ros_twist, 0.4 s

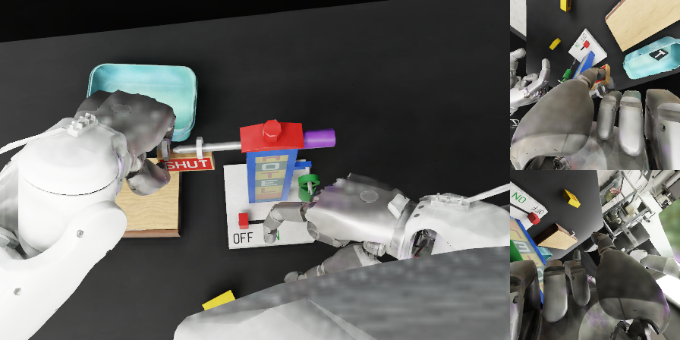R 296 -1 184, -18 62 -76, -96 -28 0, 41, tips -49 -71 199, -47 -122 200, -24 -79 96, -4 -83 91, 16 -88 80. L 433 125 218, -1 -7 -100, 100 -8 -1, 9, tips -39 85 192, -41 102 192, -25 76 99, -5 79 94, 14 82 84. Camera 191 54 871, 31 -5 -95, -17 -99 0

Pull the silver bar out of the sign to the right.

right_twist: {linear: {x: 0.017, y: -0.032, z: 0.041}, angular: {x: -0.01, y: 0.00, z: -0.02}}
right_gripper: {position: 0.044}
right_thumb: {thumb_x: 0.000, thumb_y: 0.000, thumb_z: 0.000}
right_index: {index_x: 0.000, index_y: 0.000, index_z: 0.000}
right_middle: {middle_x: 0.000, middle_y: 0.000, middle_z: 0.000}
right_ring: {ring_x: 0.000, ring_y: 0.000, ring_z: 0.000}
right_little: {little_x: 0.000, little_y: 0.000, little_z: 0.000}
left_twist: {linear: {x: 0.002, y: 0.037, z: 0.000}, angular: {x: 0.00, y: 0.00, z: 0.00}}
left_gripper: {position: 0.006}
left_thumb: {thumb_x: 0.000, thumb_y: 0.000, thumb_z: 0.000}
left_index: {index_x: 0.000, index_y: 0.000, index_z: 0.000}
left_middle: {middle_x: 0.000, middle_y: 0.000, middle_z: 0.000}
left_ring: {ring_x: 0.000, ring_y: 0.000, ring_z: 0.000}
left_little: {little_x: 0.000, little_y: 0.000, little_z: 0.000}
